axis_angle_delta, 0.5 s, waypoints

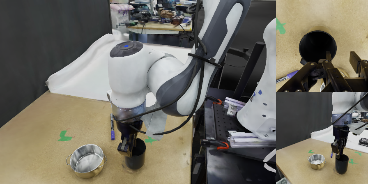R 441 279 151, -1 0 -100, -1 100 0, 39. Camera 324 585 622, 23 -77 -59, -96 -29 0

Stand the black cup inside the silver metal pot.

position: 0.2 -0.1 -6.1; rotation: -0.65 -0.38 0.66 0.4; gripper: 4.0
